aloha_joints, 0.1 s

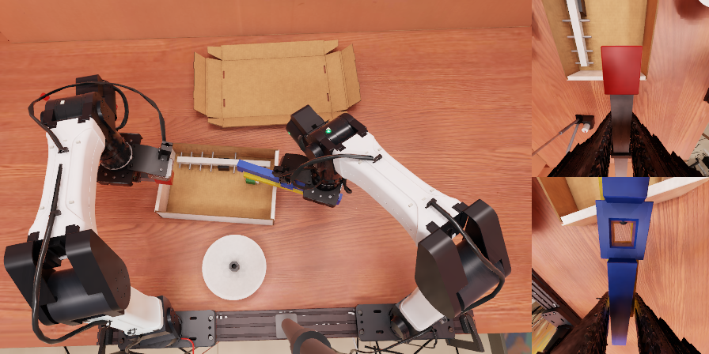R joints 31 102 78 -70 -2 -38, 267 -87 108, -5 -1 -100, 94 -34 -4, 26. L joints 10 99 84 -76 1 105, 307 300 153, -2 -1 -100, -99 11 2, 20. Camera 38 30 885, 33 0 -95, -3 -100 -1
[0.167, 1.732, 1.459, -1.319, 0.011, 1.839, 0.22, 0.547, 1.789, 1.360, -1.220, -0.026, -0.667, 0.28]

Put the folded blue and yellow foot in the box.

[0.167, 1.732, 1.459, -1.319, 0.011, 1.839, 0.08, 0.657, 1.854, 1.483, -1.245, -0.001, -0.615, 0.00]
